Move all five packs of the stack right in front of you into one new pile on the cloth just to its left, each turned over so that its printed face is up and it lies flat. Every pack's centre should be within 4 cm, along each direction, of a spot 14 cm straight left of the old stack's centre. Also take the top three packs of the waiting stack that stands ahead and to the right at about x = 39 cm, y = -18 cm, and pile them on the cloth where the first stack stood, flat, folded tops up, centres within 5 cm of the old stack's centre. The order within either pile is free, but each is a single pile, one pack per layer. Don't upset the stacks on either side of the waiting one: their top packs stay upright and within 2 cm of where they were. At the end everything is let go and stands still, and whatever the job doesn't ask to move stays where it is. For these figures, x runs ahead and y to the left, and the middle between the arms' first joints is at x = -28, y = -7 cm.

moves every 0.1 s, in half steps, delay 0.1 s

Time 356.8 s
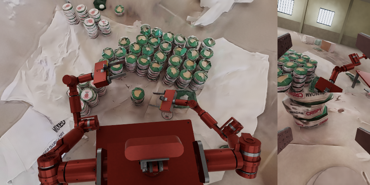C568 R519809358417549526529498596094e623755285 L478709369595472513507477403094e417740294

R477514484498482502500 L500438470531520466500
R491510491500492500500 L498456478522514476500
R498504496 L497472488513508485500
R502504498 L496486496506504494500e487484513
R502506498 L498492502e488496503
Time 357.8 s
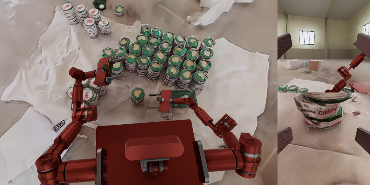C568 R515811356414548516517499598094e616754290 L479697362586449491489499401094e416729304

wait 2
Re519486519
Re535472541
R502500504e533468545
R502498506
R509496517
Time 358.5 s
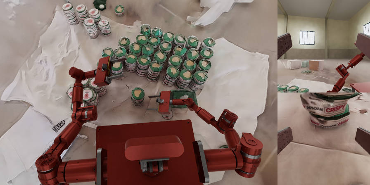C568 R514813352413548513516501599094e620751294 L479697363586449491489500401094e416729304

R510492525
R507496517
R503498510
R502500504
hold
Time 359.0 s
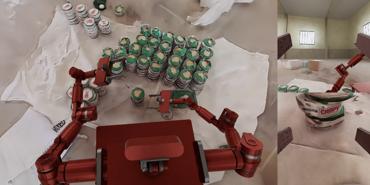C568 R514812355414548515517500599094e621750295 L479697363586449491489500401094e416729304

hold
hold
hold
R492504501
R482506503
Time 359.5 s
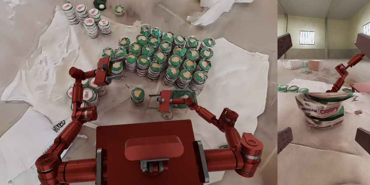C568 R514812355414548515517499598094e620750296 L479697363586449491489500401094e416729304

R462514505
R447518508e424516494
R443516506e420514492
R444514504
R454508503
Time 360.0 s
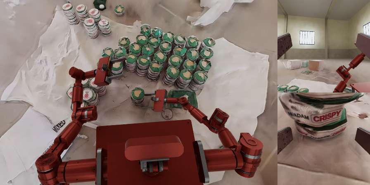C568 R504816358414548516518499598094e607752296 L479697363586449491489500401094e416729304

R460504503
R474502504e454498497
R488498501e476500496 Le500502498
R500500500500500500500
R500500500500500500500
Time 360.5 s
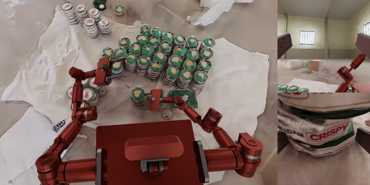C568 R497816358414548516517499599095e598751296 L479697363586449491489500401094e416729304

R504510500
hold
hold
hold
R494498500
R490494497500502500500
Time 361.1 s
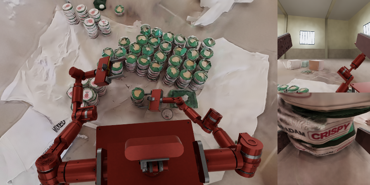C568 R498817359414548516518499598095e598752295 L479697363586449491489500401094e416729304

R490496495
R496500498e495504492 Le500502498
R496500498498502500500e495504492
R494500500498502500472
R498500500500500500472
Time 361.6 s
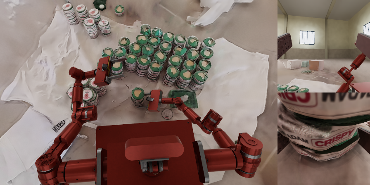C568 R496817358414549517519499598091e597752294 L479697363586449491489500401094e416729304

R500500500500500500481
R500500500500502500481
R500500500500502500481
hold
hold
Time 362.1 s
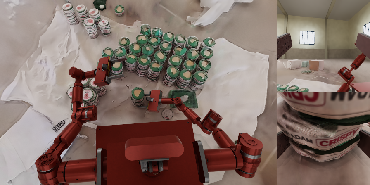C568 R496817358415549518519499598086e598753294 L479697363586449491489500401094e416729304

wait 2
R500492500
R500482500
R502464500500500502490
R502448502
R500442502502498502490e524500500
R500442504e518502497
